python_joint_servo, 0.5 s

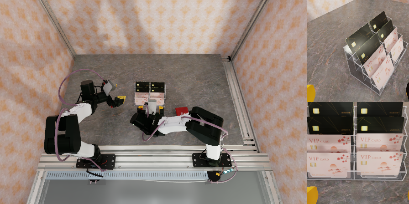R joints 68 109 58 -4 58 51, 277 15 90, 90 -3 -44, -3 -100 0, 92. L joints 7 83 36 12 52 27, 351 192 148, 54 -76 -36, -81 -59 2, 92. Camera -160 1 943, 49 0 -87, -1 -100 0
right.servo_j([1.195, 1.901, 1.011, -0.071, 1.010, 0.885])
right.gripper.move(0.092)
left.servo_j([0.124, 1.443, 0.631, 0.217, 0.914, 0.478])
left.gripper.move(0.092)

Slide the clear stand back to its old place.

right.servo_j([1.201, 1.892, 1.002, -0.098, 1.035, 0.903])
right.gripper.move(0.093)
left.gripper.move(0.093)
